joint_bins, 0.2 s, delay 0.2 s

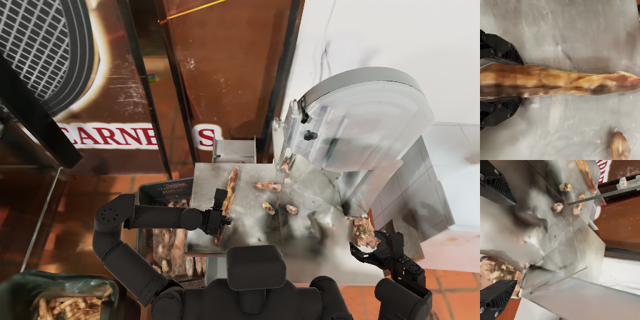R joints 33 -24 -78 -153 -17 72 79, 270 -434 674, 74 31 -60, 40 -92 2, 108. L joints 68 129 55 -135 144 8 61, 385 111 532, 40 -9 -91, -21 -98 0, 50. Camera -96 40 1735, 55 -1 -83, 1 -100 1

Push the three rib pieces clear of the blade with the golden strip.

128 128 128 128 128 128 128 255 120 121 126 131 126 150 118 21
